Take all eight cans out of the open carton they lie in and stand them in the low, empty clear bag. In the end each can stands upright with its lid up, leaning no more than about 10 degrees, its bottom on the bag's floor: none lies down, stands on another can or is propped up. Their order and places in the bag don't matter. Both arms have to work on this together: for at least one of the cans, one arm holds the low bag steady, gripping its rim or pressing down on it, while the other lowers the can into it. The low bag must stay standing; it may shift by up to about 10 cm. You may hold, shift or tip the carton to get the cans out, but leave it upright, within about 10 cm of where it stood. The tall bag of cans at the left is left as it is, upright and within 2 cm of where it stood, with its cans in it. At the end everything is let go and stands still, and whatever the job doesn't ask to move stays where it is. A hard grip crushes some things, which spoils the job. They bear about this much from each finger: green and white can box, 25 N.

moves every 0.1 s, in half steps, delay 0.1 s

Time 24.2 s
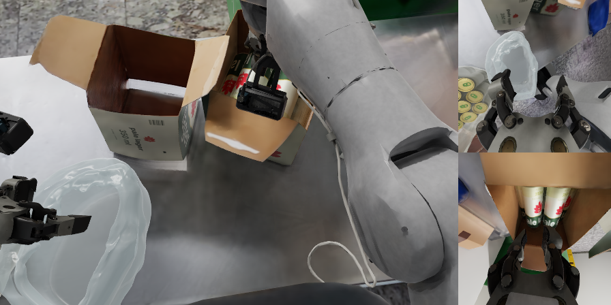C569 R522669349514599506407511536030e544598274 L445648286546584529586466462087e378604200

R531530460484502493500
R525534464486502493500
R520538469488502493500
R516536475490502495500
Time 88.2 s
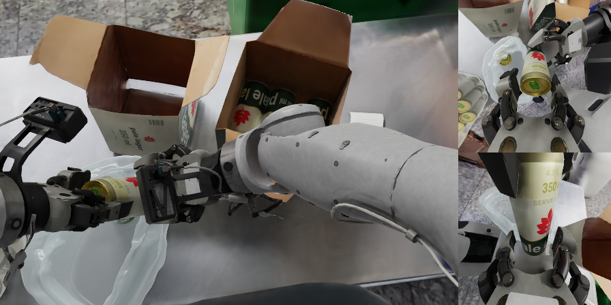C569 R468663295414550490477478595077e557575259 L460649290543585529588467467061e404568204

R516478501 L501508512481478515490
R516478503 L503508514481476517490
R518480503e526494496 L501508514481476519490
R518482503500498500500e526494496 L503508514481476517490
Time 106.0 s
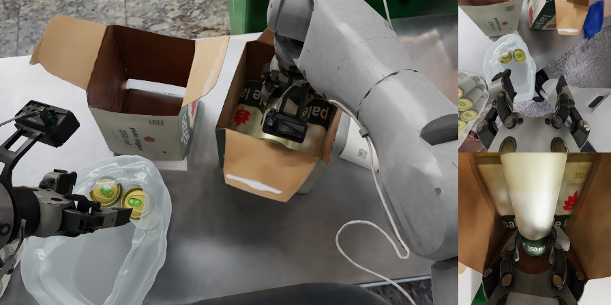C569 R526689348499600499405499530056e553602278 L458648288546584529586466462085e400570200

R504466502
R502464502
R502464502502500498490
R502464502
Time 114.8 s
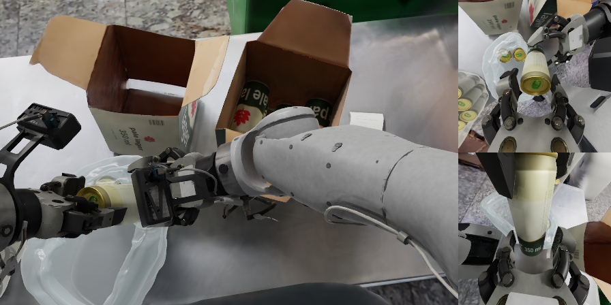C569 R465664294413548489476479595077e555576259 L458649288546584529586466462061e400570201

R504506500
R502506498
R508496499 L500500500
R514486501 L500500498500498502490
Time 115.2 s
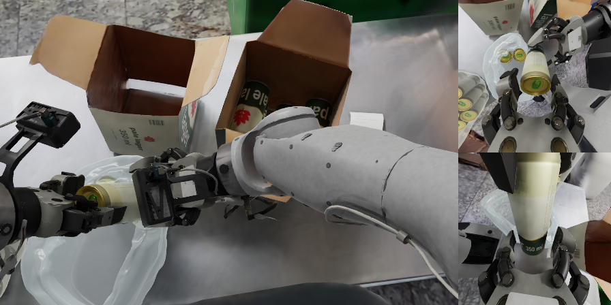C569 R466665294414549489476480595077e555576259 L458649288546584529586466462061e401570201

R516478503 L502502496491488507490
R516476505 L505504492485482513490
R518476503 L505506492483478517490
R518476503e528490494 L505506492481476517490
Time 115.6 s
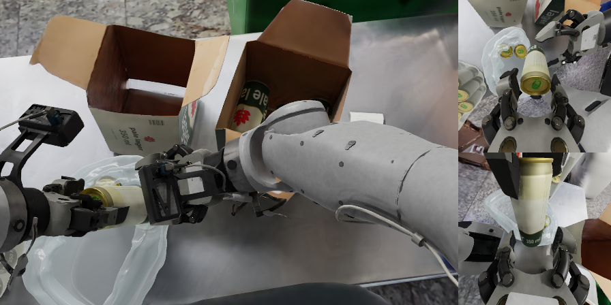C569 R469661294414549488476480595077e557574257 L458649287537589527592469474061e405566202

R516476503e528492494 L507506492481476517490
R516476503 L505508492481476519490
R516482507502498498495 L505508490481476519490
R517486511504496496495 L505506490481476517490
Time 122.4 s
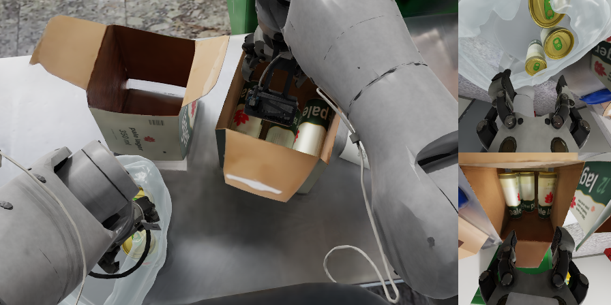C569 R518663344500600500405500530073e546591270 L461681283501600500572500570085e450560230

L496490496
L496492496
L496496496
L496500496
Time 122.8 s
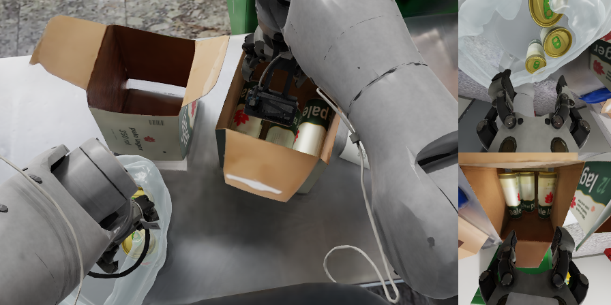C569 R518663344500600500405500530073e546591270 L461680283501600500572500570085e449560228

L498500496
L498500496
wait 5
L498498502502502500500e496498498
L497490510506506496500e486496493
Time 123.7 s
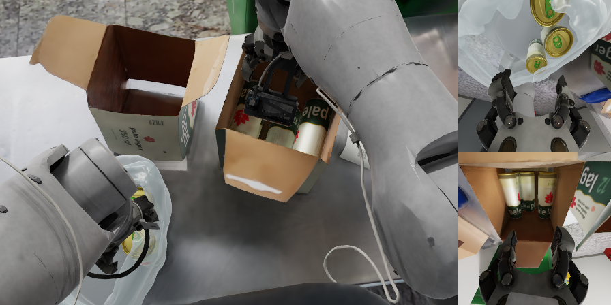C569 R518663344500600500405500530073e546591270 L461680282500600500572500570085e449559228

L499480520511512493500e473494486
L498468528515518489500e459492479
L498460532519524485500e448492472
L496452530521528483500e438494464
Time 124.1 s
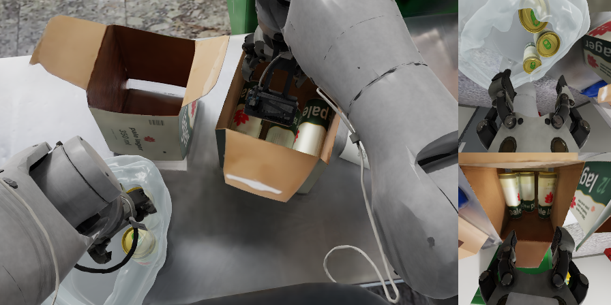C569 R518663344500600500405500530073e546591270 L461675287507599508579490560085e442558224

L496446526523532484500e431496459
L496442524525536484500e425502455
L497442516525540484500e423508453
L495444508525542486500e421514450
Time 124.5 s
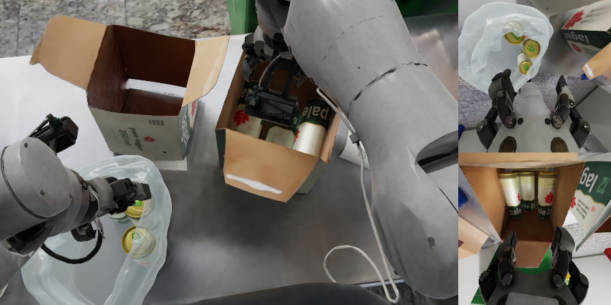C569 R518663344500600500405500530073e546591270 L460664292522595521590472534085e428558216

L494448500525542488500e423520451
L494452494525542492500e425526453
L493458487522542494500e431530455
L493466483520540495500e437534460
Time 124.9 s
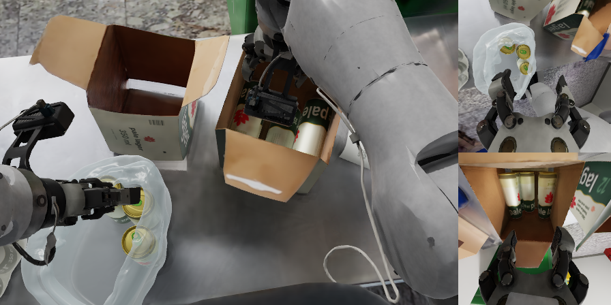C569 R518663344500600500405500530073e546591270 L459654291536589528593463498085e413562207

L489474483520534497500e444534466
L491480485516532499500e454532471
L491486487512526501500e463528479
L493490491510518501500e473522484
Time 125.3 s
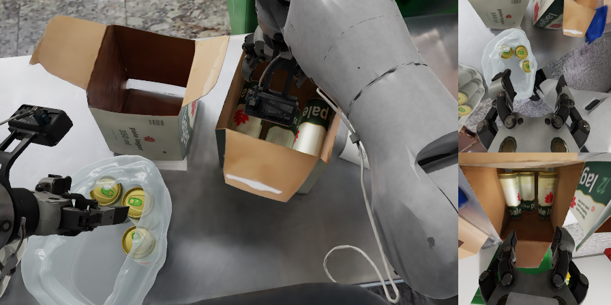C569 R518663344500600500405500530073e546591270 L456649288544585528588465469085e402569200

L496492496508510499500e485514487
Le494506494
hold
hold
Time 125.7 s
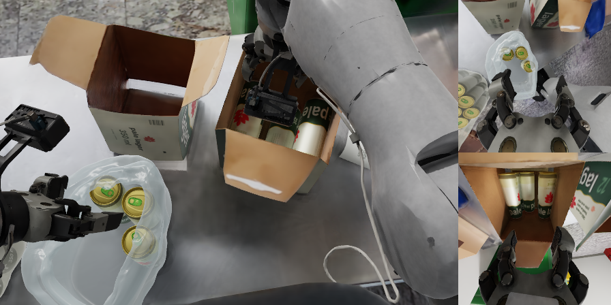C569 R518663344500600500405500530073e546591271 L456648287546584529586466462085e399571198

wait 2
R501526512
R504550524500500502500
R504566526
R504566528500500504500
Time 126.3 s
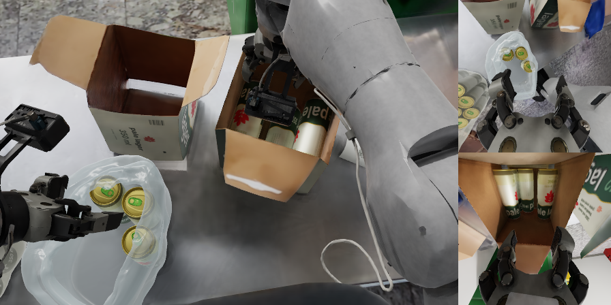C569 R519669347499600501404499530073e547595273 L456648287546584529586466462085e399571198

R498566522499500508500
R497566516501500510500
R491568507503500514500
R488568501503500516500
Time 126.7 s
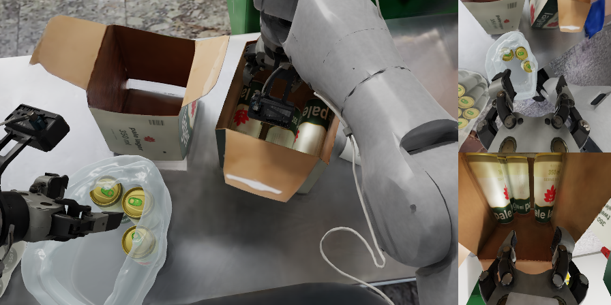C569 R518683352494600503405493529073e549603278 L456648287546584529586466462085e399571198

R488568497501502516500
R488566497503502516500e539520517
R492560497501500512500e533522514
R492552495499500512500
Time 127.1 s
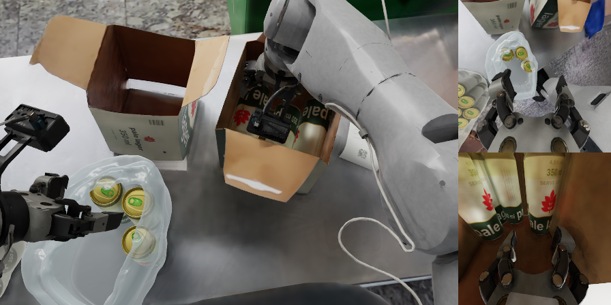C569 R516696353483598506406482529073e554606280 L456648287546584529586466462085e399571198

R498542498
R502534494
R510520495
R519510491
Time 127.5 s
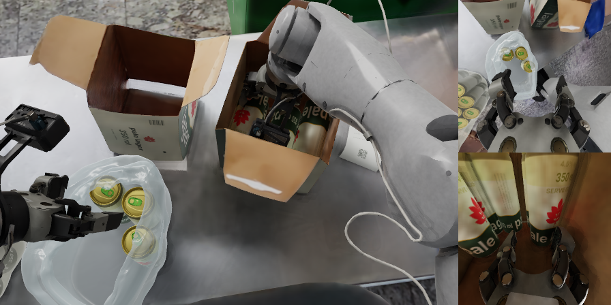C569 R516704352479598506407478528073e557609282 L456648287546584529586466462085e399571198

R527508490
R527504492
R516506497499500492500
R504510502497500488500
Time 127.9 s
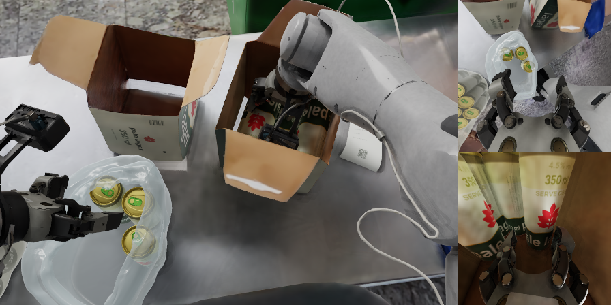C569 R520706350480598506406480529073e559609282 L456648287546584529586466462085e399571198

R490516501495500486500
R488522501495500484500
R490524501495498486500
R496526500497498488500
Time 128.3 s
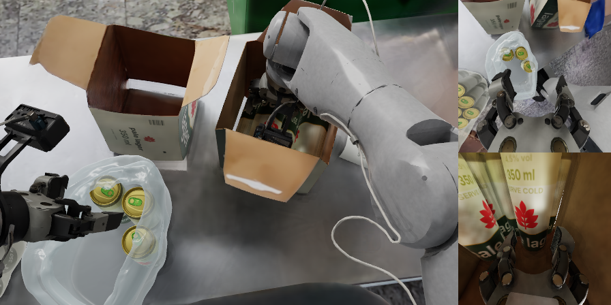C569 R520709351490600502405490530073e553614282 L456648287546584529586466462085e399571198

R500522500499500490500
R498518498499500492500
R498510500
R498506500
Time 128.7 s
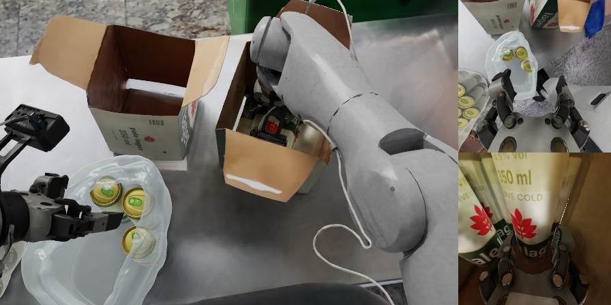C569 R520713351497600501405497530073e549620282 L456648287546584529586466462085e399571198

R498500500500500500473
R498500500500500500473
R498502498498500500484
R498502498498500500486
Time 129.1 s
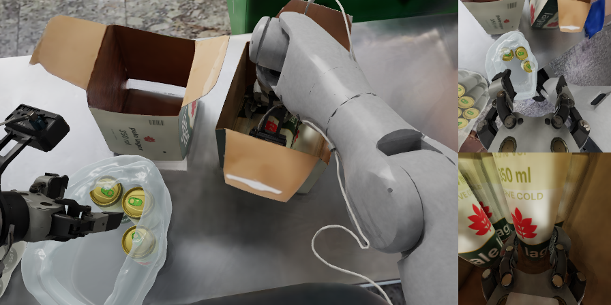C569 R520713351497600501405497530061e549620282 L456648287546584529586466462085e399571198

R498502498500500500485
R498502498500500500485
R500502502
R502502506
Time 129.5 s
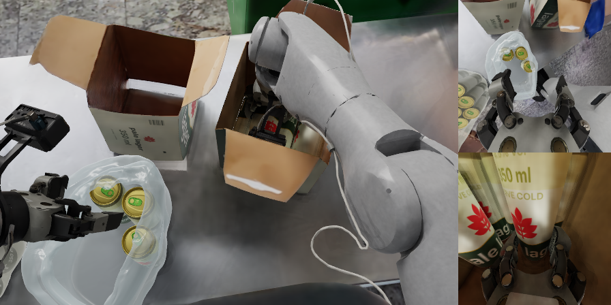C569 R520713351497600501405497530061e549621282 L456648287546584529586466462085e399571198

R502502506
R504502504
R506502502500500500514
R504502502500500500514
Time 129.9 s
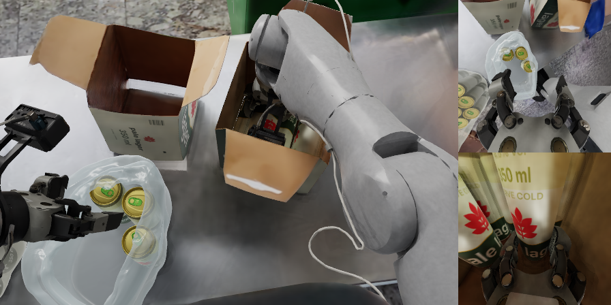C569 R519713352497600500405497530063e548622282 L456648287546584529586466462085e399571198

R506502502500500498511
R504500502
hold
hold
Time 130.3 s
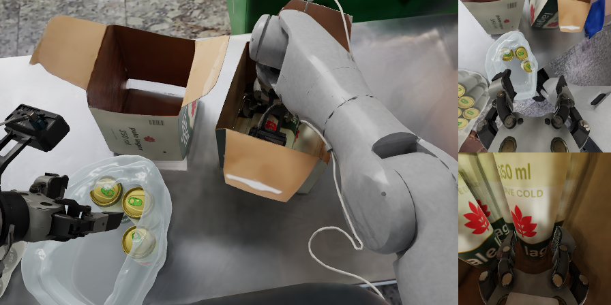C569 R520713352497600500405497530074e548623283 L456648287546584529586466462085e399571198

hold
R498500496
R497500492
R497498492
R496498494
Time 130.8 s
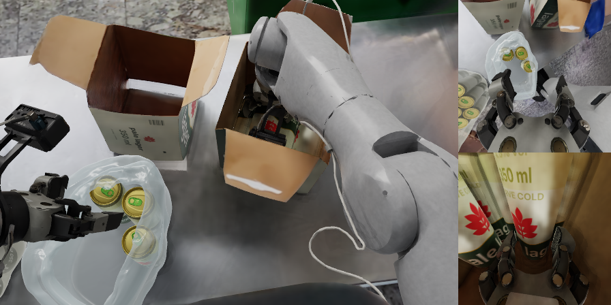C569 R520713351498600501404498529074e548621282 L456648287546584529586466462085e399571198

R498498498500500502460
R498498500500500502460
R498502498500500502470
R498502498498500502472
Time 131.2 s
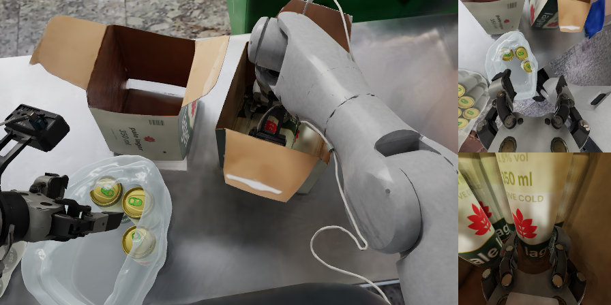C569 R520713351498600501404497529061e549620282 L456648287546584529586466462085e399571198

R498502498498500502472
R500502498500500500472
R500500498
R500496498
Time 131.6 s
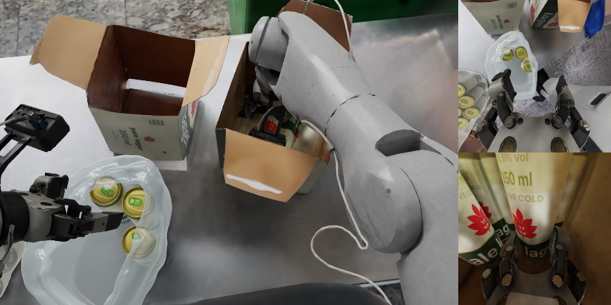C569 R520713351497600501404497529061e549620282 L456648287546584529586466462085e399571198

R500492498
R500488500
R498484502
R500480506
